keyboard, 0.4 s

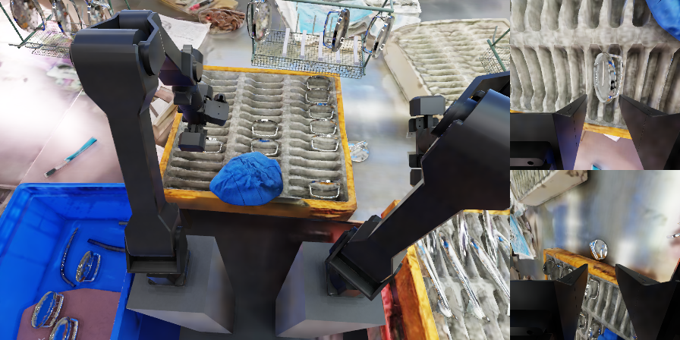R 364 505 399, 9 82 57, 3 57 -82, 32. L -146 588 511, 2 98 21, -7 21 -98, 38. Camera 737, 0 84 54, 100 -1 0

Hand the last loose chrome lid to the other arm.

R> x1 L> r21 s5 x1
